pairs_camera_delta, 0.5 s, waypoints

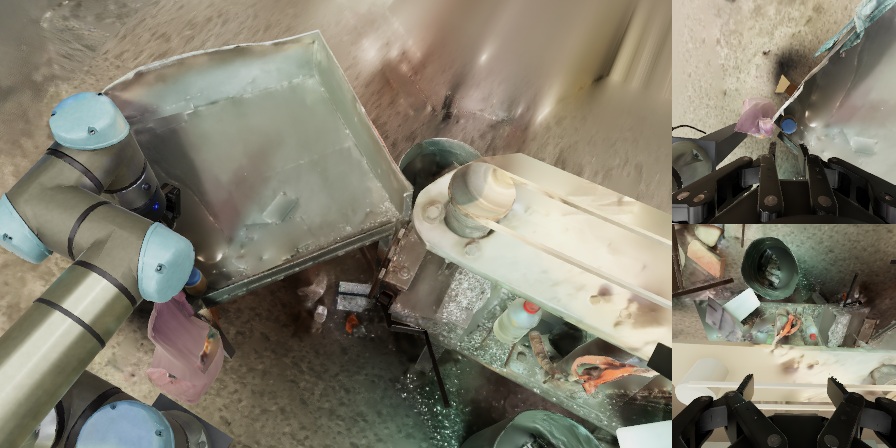R 397 164 551, 23 4 97, -88 -41 22, 88. L -286 32 857, 0 47 88, 42 -80 43, 30. Camera 991, 0 -48 -88

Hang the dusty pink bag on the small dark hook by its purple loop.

L: position x=+1 y=-9 z=-4 rotation rx=+0.1 ry=+0.0 rz=-0.4 grip=-1
